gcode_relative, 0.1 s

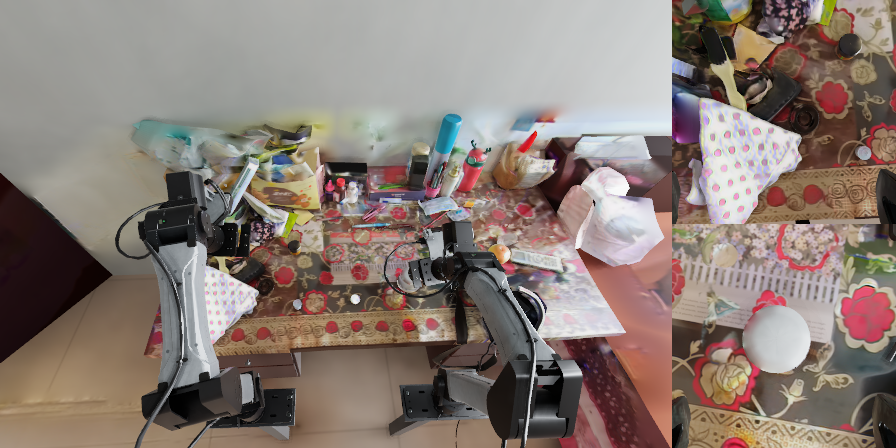R 293 -222 147, 46 11 -88, 20 -98 -2, 91. L 281 283 311, 49 1 -87, -2 -100 -3, 98. Camera -125 56 887, 62 -4 -78, -3 -100 2

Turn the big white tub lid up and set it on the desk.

T1 G91 G1 X0.9 Y2.3 Z-7.9 A-0.3 B-0.2 C0.4 S90.6
